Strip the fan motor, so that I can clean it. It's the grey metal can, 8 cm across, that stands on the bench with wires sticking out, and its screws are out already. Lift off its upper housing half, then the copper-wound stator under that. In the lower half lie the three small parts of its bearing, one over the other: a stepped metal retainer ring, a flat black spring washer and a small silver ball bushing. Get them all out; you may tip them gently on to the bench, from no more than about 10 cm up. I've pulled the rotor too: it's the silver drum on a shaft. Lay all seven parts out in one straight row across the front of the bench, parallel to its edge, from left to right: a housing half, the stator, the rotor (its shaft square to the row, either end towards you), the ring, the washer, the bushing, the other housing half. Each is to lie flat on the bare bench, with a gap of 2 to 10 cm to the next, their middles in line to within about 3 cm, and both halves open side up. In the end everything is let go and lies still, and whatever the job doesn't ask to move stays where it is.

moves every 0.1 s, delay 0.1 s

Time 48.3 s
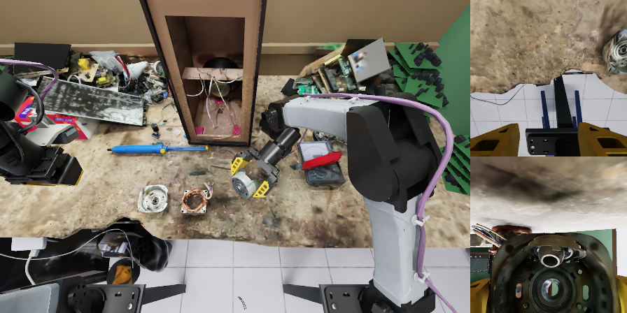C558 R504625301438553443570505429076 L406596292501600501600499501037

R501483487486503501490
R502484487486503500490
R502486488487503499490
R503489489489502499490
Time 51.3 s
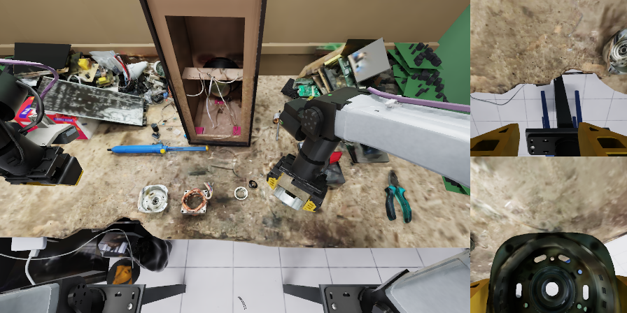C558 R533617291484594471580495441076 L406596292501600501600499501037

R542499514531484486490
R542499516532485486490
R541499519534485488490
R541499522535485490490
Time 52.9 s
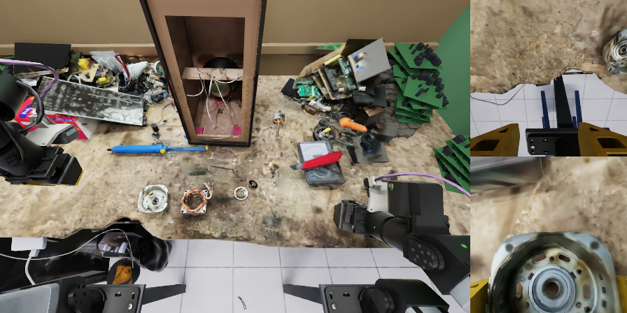C558 R578629286506587548599501486076 L406596292501600501600499501037

R503484534526495496490
R503485530522497496490
R504489525519498496490
R504491523517500496490
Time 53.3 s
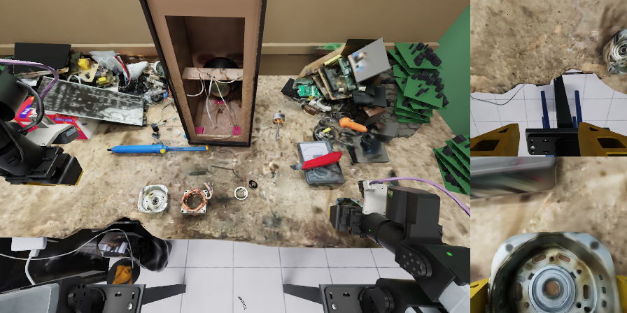C558 R577633290502582557600501495076 L406596292501600501600499501037

R505493521517500496490
R505492518515501497490
R505492516513501497490
R505492514511501497490
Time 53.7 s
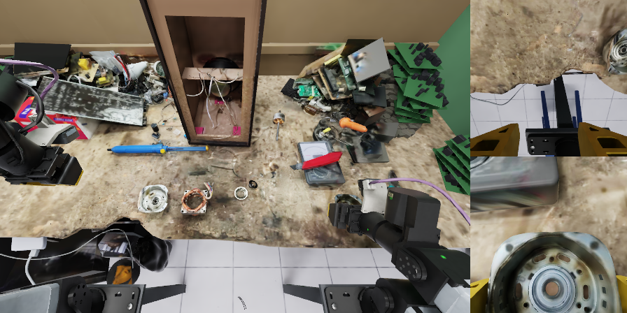C558 R577633292502578563600501496076 L406596292501600501600499501037

R504493513510501497490
R505493513510501497490
R505492512510501497490
R504492511509501497490
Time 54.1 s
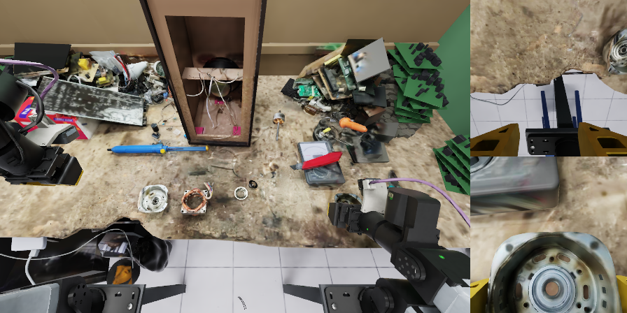C558 R577633293502577564600501496076 L406596292501600501600499501037

R504494510509502497490
R504496510509502497490
R504498509507502498490
R505499507506502498490
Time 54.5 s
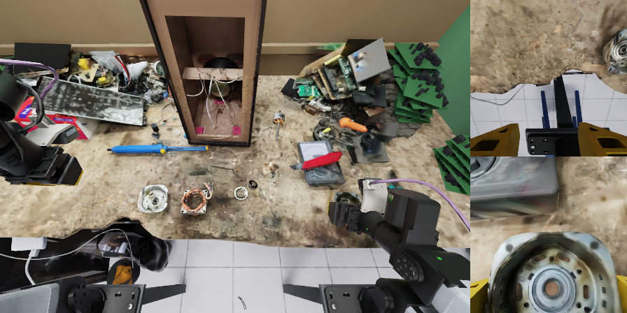C558 R577633294502575566600501497076 L406596292501600501600499501037

R504499506505502498518
R503499505504501498518
R503499505504501498516
R504493509506501498500
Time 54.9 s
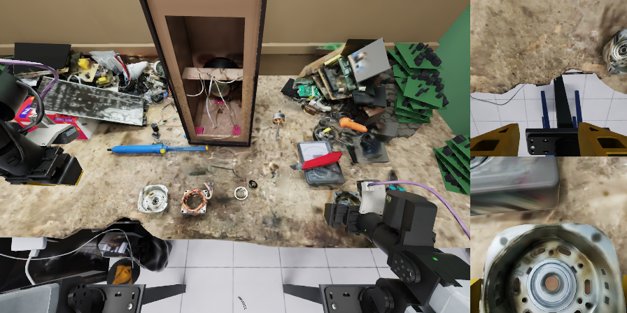C558 R577635293502576565600501496092 L406596292501600501600499501037

R503490511508501498500
R503489511508501498500
R503489511507501498500
R503491509506501498500
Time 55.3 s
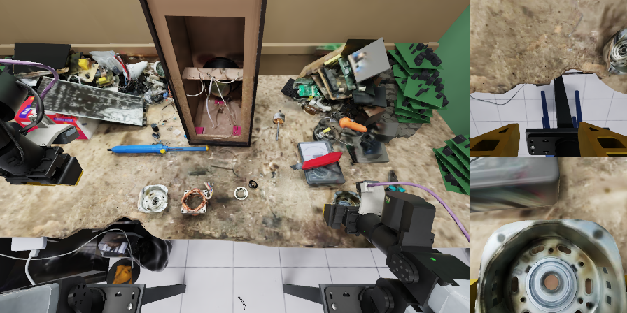C558 R577635293502575566600500496092 L406596292501600501600499501037

R503493506504501499500
R502495504
hold
hold
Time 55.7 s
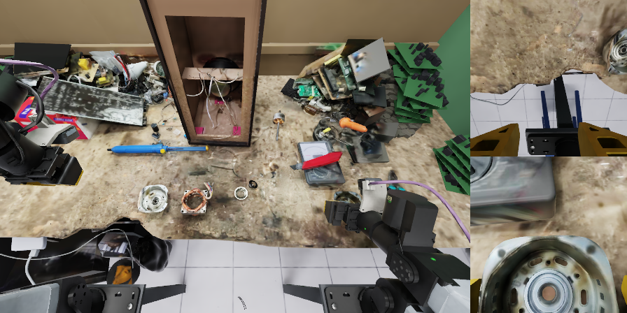C558 R578633295503573569600500496092 L406596292501600501600499501037

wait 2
R498493500
R496486500
R496474499
R497464500
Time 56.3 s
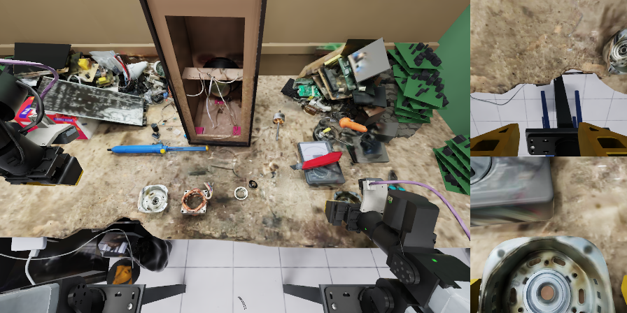C558 R578632295504572569600498496092 L406596292501600501600499501037

R492458500495504502500
R485461496489508504500
R473475494484511506496
R468492492481516507500
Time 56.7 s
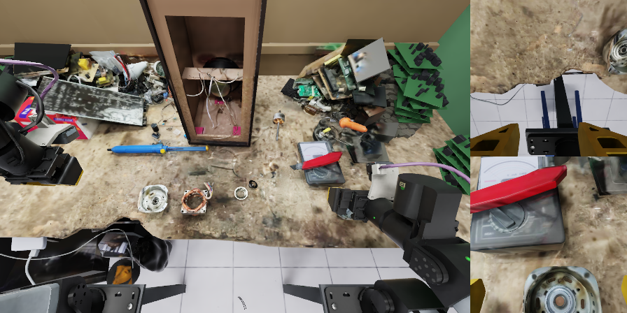C558 R573616299503570571600500496092 L406596292501600501600499501037

R473505489480518506500
R474506491482521505495
R473500495485522505495
R472496498488521505500
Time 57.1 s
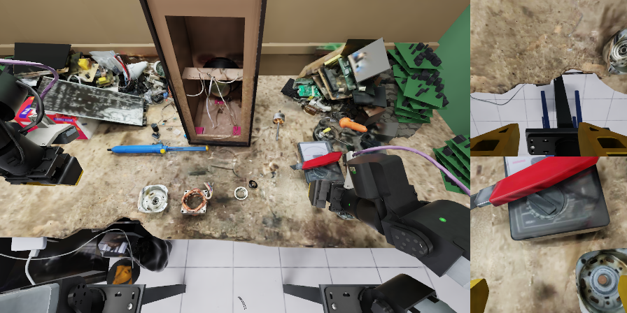C558 R562617298504582557599502490087 L406596292501600501600499501037

R469496498488520505500
R469498496487520504500
R469499495486519503500
R469500494486519503492
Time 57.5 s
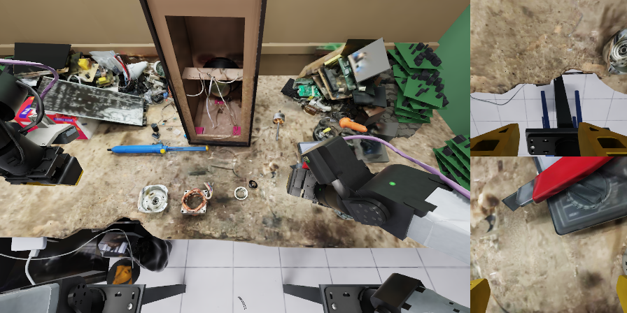C558 R549616299506588547597506476085 L406596292501600501600499501037

R469500494485519502492
R469501492484517502495
R467502490483516503495
R466503487482516503495
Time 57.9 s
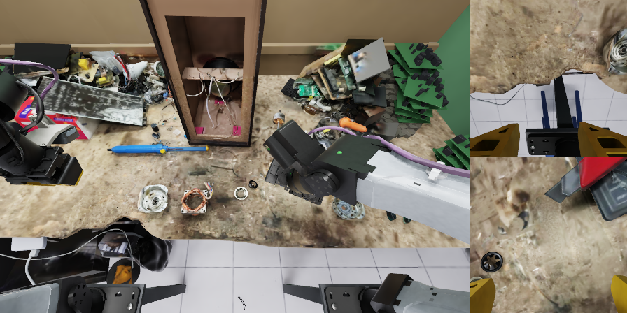C558 R534616303507592537591509461076 L406596292501600501600499501037

R467504486481515502500
R466505486480515502495
R467507484479515501500
R470507483480514501500
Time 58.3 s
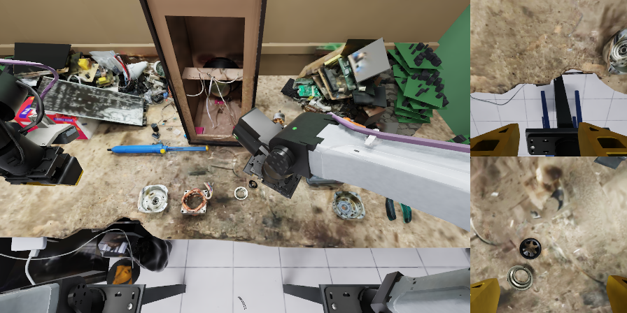C558 R520616305504596526585511449070 L406596292501600501600499501037

R473511481480514500500
R479513480480513499500
R483513481481511498500
R488512480483509498500
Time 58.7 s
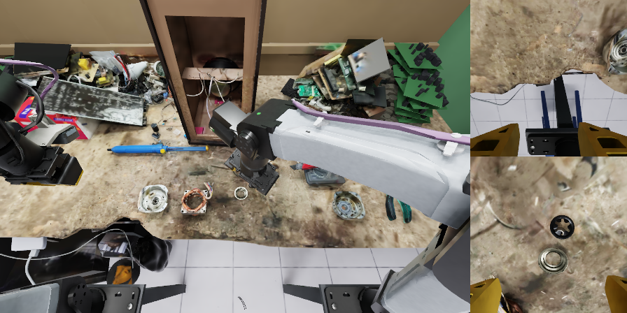C558 R508618306500599515579509439069 L406596292501600501600499501037

R493509480485508497500
R497510480487506496495
R500511481488505496495
R502513481488504495500
